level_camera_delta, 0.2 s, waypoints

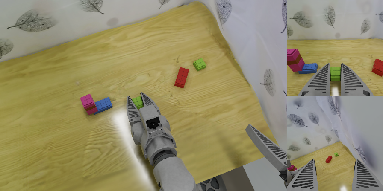R 299 611 154, -29 39 87, 93 32 16, 119. L -22 769 283, -29 51 81, 94 0 34, 32. Camera 831, 0 93 36, 100 0 0

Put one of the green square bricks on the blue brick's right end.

L419499515500500500468
